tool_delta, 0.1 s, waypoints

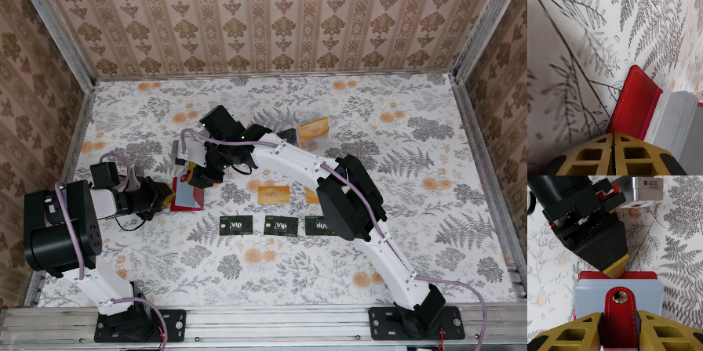R -205 851 500, -74 67 -2, -3 0 100, 21. L -278 933 490, 60 63 50, 49 -78 39, 0. Camera 947, -3 86 50, 100 3 0

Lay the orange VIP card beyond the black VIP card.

R469500472502512499490 L498497500502499498501
